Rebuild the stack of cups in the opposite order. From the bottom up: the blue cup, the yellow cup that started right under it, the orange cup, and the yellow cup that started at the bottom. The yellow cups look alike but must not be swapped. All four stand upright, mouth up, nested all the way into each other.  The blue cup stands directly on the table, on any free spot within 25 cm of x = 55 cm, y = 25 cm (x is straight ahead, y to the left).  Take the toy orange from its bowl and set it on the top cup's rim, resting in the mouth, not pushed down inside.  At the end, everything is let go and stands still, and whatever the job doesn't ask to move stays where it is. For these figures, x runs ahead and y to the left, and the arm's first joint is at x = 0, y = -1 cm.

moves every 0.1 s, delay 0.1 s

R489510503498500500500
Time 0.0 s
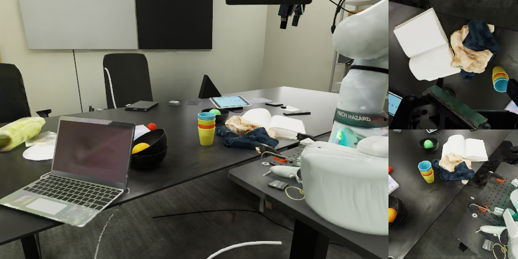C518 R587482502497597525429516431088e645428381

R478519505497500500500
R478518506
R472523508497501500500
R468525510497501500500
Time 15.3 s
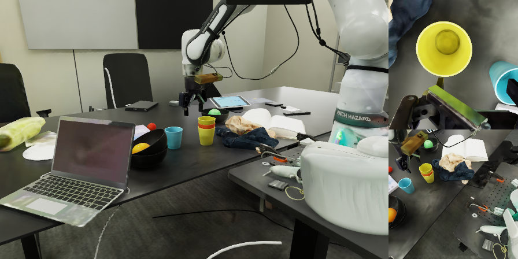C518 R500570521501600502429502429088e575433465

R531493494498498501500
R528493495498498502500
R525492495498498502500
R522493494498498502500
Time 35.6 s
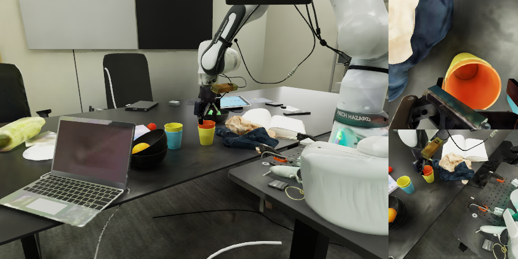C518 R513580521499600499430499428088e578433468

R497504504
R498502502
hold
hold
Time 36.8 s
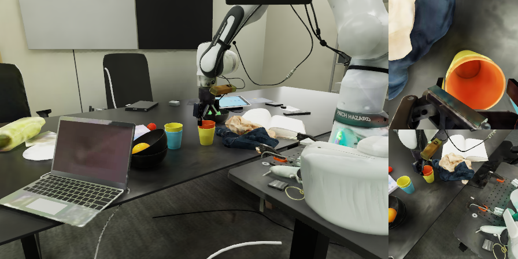C518 R512582522500600500431499428088e576435469

R501498500500500500460
R501498500500500500460
R501498500500500500460
R501498500500500500460
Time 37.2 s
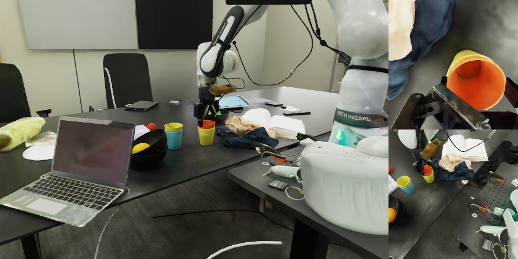C518 R512582522500600500431500428078e577435469

R503486497499500499460
R506475495498500498460
R506455494498500497490
R507439493498500498490
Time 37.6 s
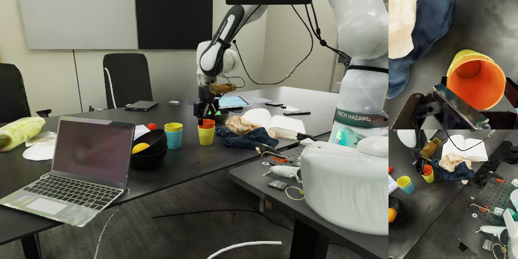C518 R513578522500600500431500428078e578432467

R501428491
R495425488
R484439483
R473455480
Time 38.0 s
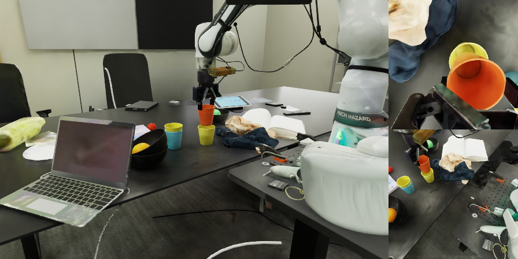C518 R511561523501600501431502428078e582426461

R468471480497500500490
R462485480497500500490
R458493481497500500490
R458498483497500500490
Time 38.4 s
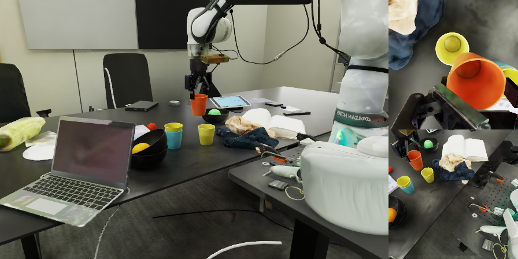C518 R502550519500600502431502428078e583424457

R455504485497500500490
R455507487497500500490
R457509489497500499490
R467508492497500499490
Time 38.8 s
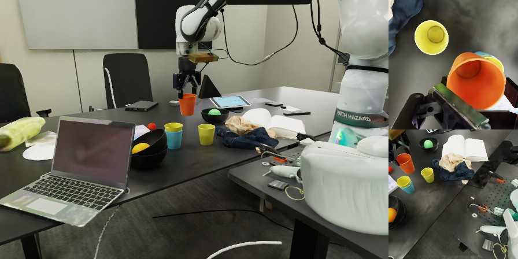C518 R490549514499600502431501428078e578426457

R474511494497500499490
R480513496
R483514496
R485514495
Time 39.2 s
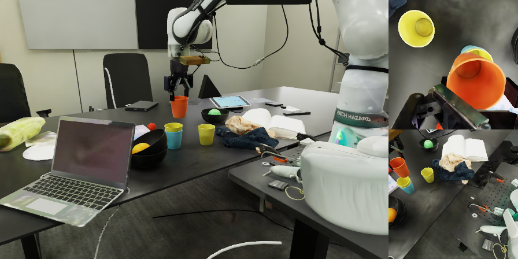C518 R482552513498600501431500428078e574430459

R487512495
R488510495
R489509496
R489508496
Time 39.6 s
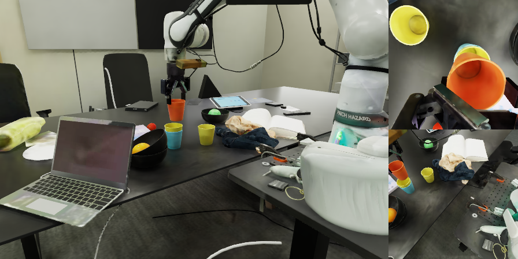C518 R479555512498600501431500428078e571433460

R490508495
R492507496
R494506496
R496504497
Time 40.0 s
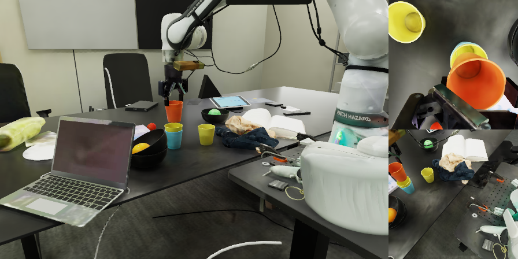C518 R477556512498600501431500428078e569434461

R498503497
R499502497
R499502497
R499502497
R499502497
R499502497
R499502497
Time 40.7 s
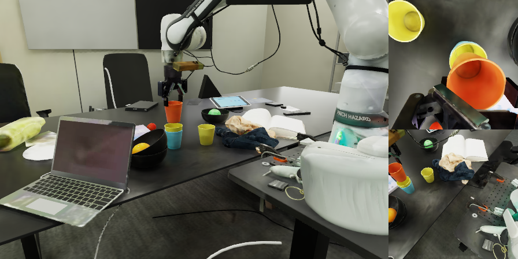C518 R476557512499600501431500428078e569435461

R499502497
R499502498
hold
hold
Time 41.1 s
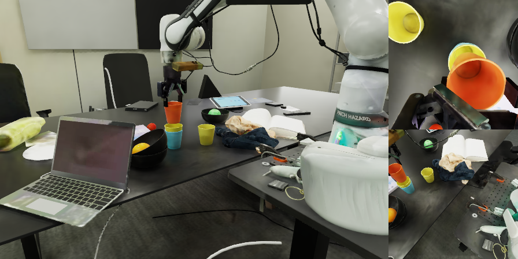C518 R476557511500600500431500428078e569436461

hold
hold
hold
R500514500
R500527499
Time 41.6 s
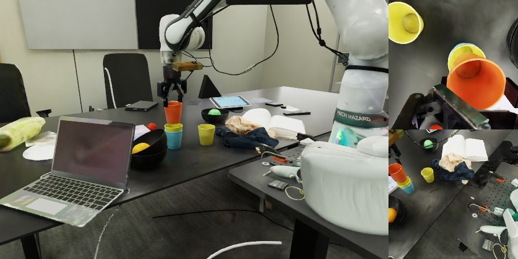C518 R476558511500600499431499428078e568437462

R500536499
R498531501
R496528502
R496523504502500502490
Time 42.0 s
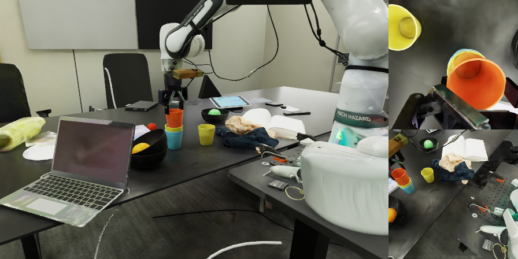C518 R477567510502600498431499428078e566440463

R496520504502500502490
R496518504502501502490
R496515504502501502490
R497513505503501502490
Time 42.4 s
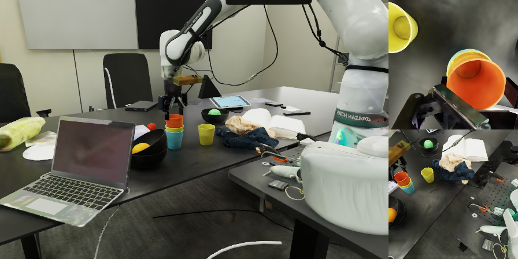C518 R477572510501600497431499428078e564442465

R497512505503500502490
R497512505503500502490
R497512504502500502490
R498510504502501502490
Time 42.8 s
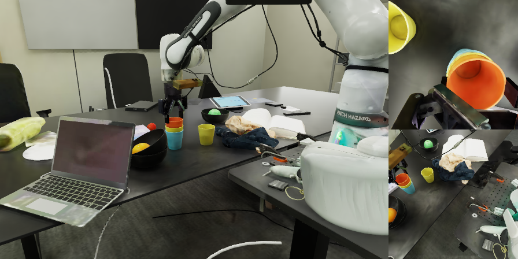C518 R477575510501600498431499428078e564444466

R497507505502501502490
R498504505503500502490
R497502504503500502490
R498501504503500502490
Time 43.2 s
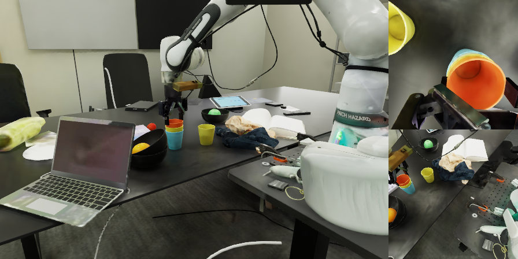C518 R477576510501600498431499428078e563445466

R498501504
R498501504
R498501504
R498501504
R498501504
R499502503
hold
R501501499
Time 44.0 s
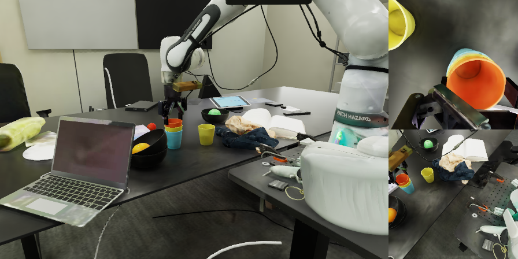C518 R476577511499600500431499428078e563445466

R502501498
R502500498
R502500498
R502500498
R502500498
R502500498
R502500498
R503500498
R503500498
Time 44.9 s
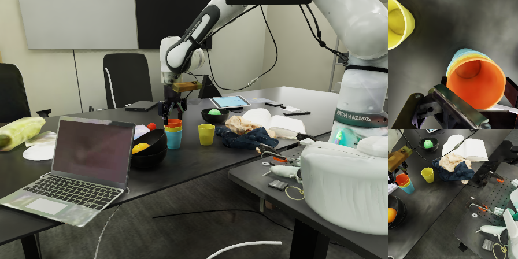C518 R476577511499600500431500428078e562445465

R503500498
R503500498
R503500498
R503500498
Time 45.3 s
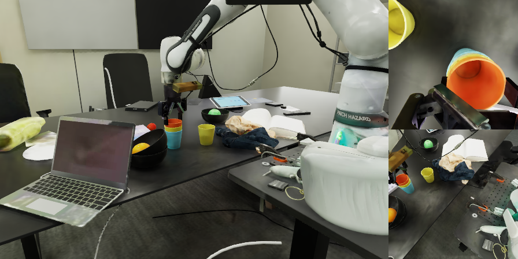C518 R476577511499600500431499428078e562445465

R503500498499500499514
R502500499499500499510
R503487499499500499510
R503475500499500499506
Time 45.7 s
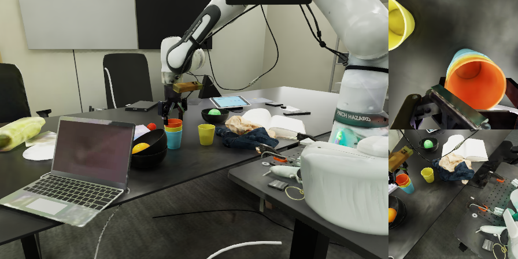C518 R476577511499600500431499428088e563444465

R515459505
R530448508
R544454510
R553464511
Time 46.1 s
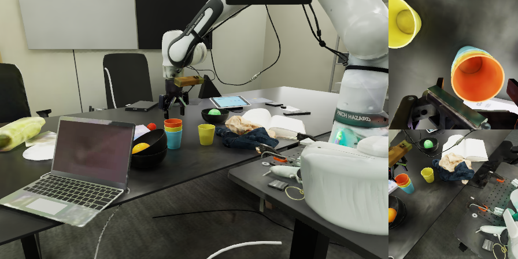C518 R478569513499600502430500428088e566440464

R552476509497499499500
R552487507497498499500
R549493508497498500500
R544496508497497501500
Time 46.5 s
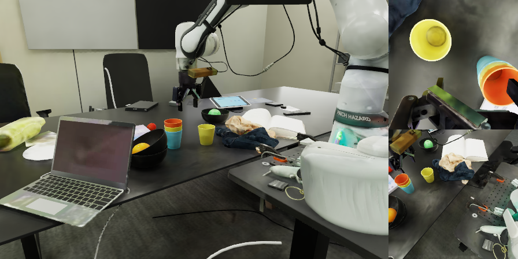C518 R495564518501600502429502429088e575431462

R541503509498497502500
R538508509498498502500
R534511508498498502500
R522507506498498502500
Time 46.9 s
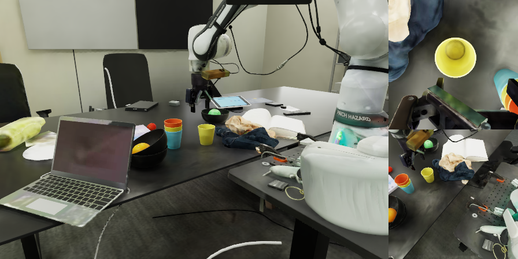C518 R508567521502600501429502429088e579429463

R512509504498497503500
R504510502498497503500
R500512502498498503500
R499513503498498502500
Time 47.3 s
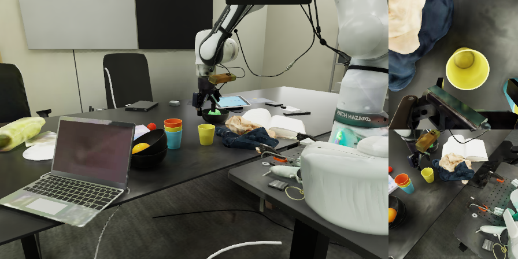C518 R513571521502600501430502429088e580429464

R497513505499498502500
R496513506499498502500
R496512506499498502500
R496511506499498502500
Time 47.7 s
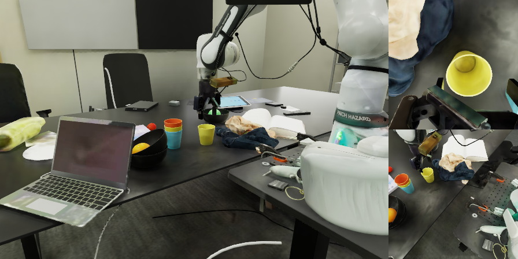C518 R514574520501600501429502429088e579430465

R496511506499498501500
R496509506499497501500
R495506506499497501500
R494503507499497501500
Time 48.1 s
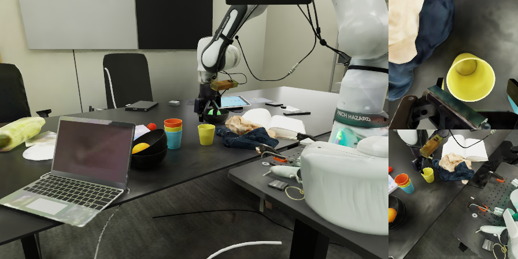C518 R514577520501600501429501429088e579431466

R494501507499497502500
R493501507499497502500
R494501507499497502500
R494501507
R494501507
R494501507
R494501507
R494501507
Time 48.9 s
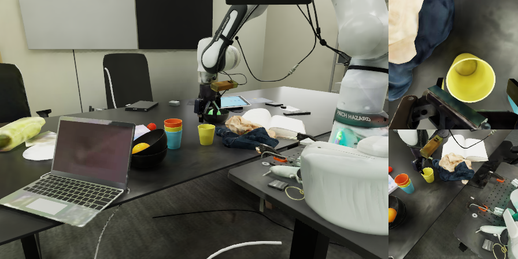C518 R514577520501600501430501429088e578432466

R494501506
R494501505
R495501503
R495501501
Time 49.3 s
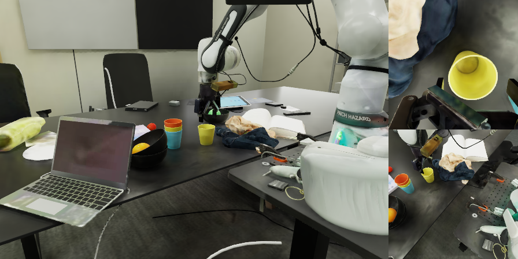C518 R514577522500600501431500428088e578432467

R496500500
R496500500
R497500499
R497499499
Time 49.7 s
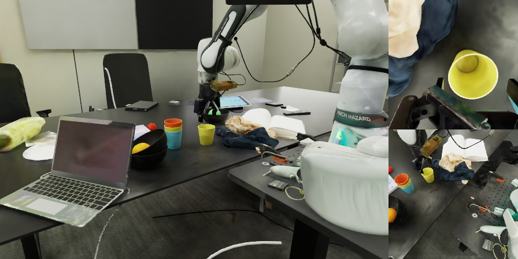C518 R513578522500600500431500428088e578432467

R497499499
R497499499
R498499499
R498500499
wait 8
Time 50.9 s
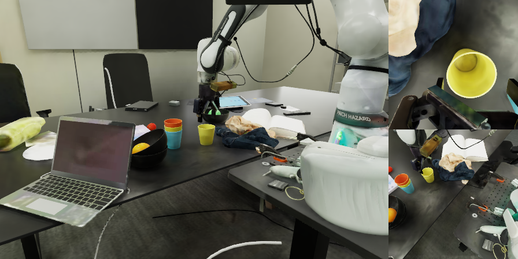C518 R513578522499600500431499428088e578433468

R500506500
R500512500
R500515500
R500516501
R499515502
R498513503
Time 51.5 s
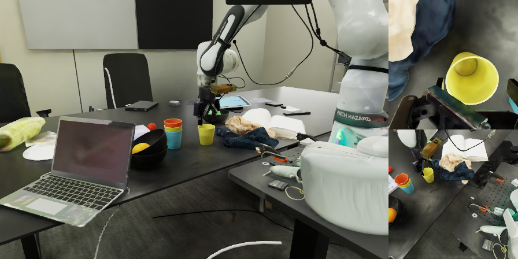C518 R513581521500600499431499428088e577435469

R499511503
R499511504
R499509504
R499507504
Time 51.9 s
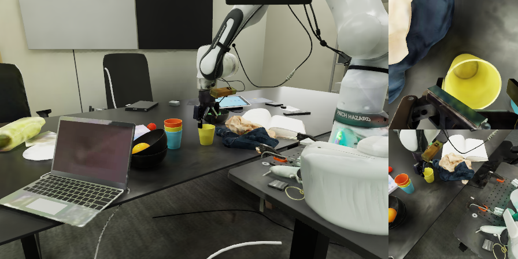C518 R513585521500600498431498428088e576437470

R500504504
R500502504
R500501504
R500500504
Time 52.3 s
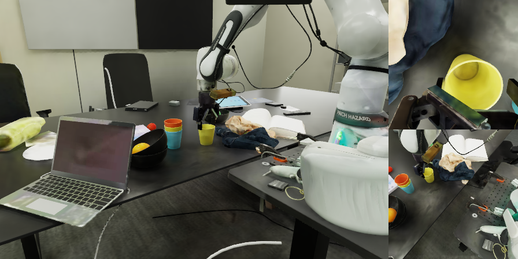C518 R512586521500600498431498428088e575437471

R501500504
R501500503
R501500503
R501501503
R501501503
R501501503
R501500503
R501500503
R501500502
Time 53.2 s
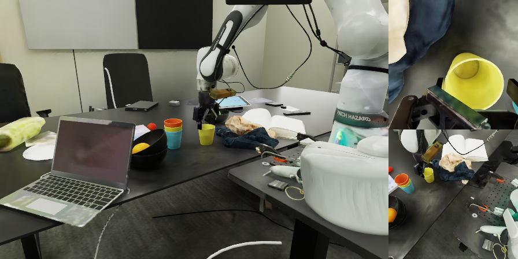C518 R512586522499600499431498428088e575438471

hold
hold
hold
hold
hold
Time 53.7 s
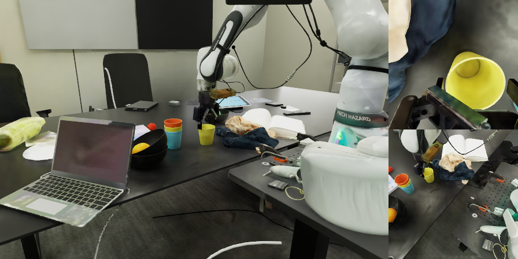C518 R512586522499600499431499427088e575438471

hold
hold
R501500499500501499460
R501500499500501499460
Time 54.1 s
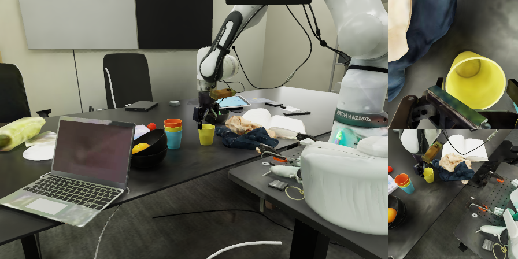C518 R512586522499600500432499427087e575438471

R501499499500501500460
R501499499500501500460
R504488496499502499460
R507476494498502498460
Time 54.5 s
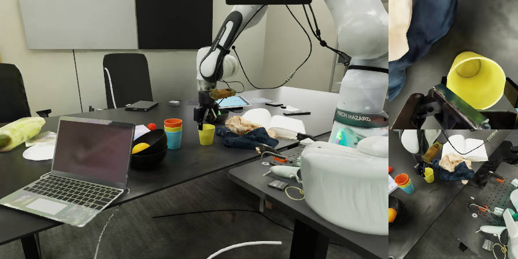C518 R512586522500600500432500427078e575437470

R507455494498502498490
R507435493498502497490
R506421492498502498490
R505415489
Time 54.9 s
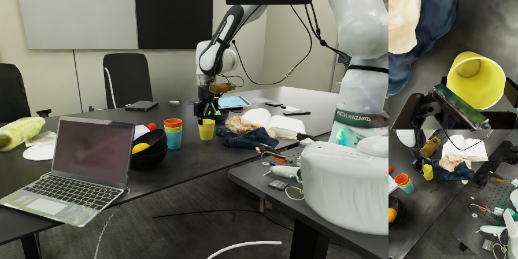C518 R512577524501600501432501427078e577433467

R492422483497502500490
R479432477497501501490
R468453475496501501490
R460470475496502500490
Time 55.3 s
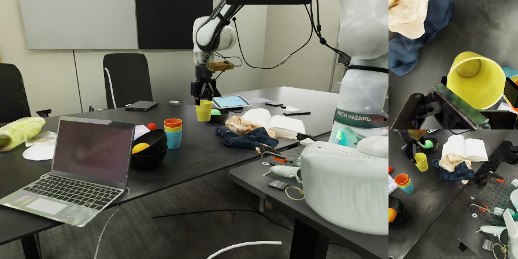C518 R508556522500600502432501427078e583425460

R458483478496502500490
R455492481496502500490
R454497484496502499490
R455500486496503499490
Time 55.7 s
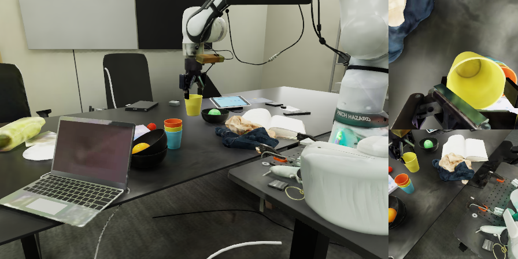C518 R494550516499600502433500426078e580425457

R465501490496503499490
R470502492497502499490
R475502493497502499490
R478501493497502498490
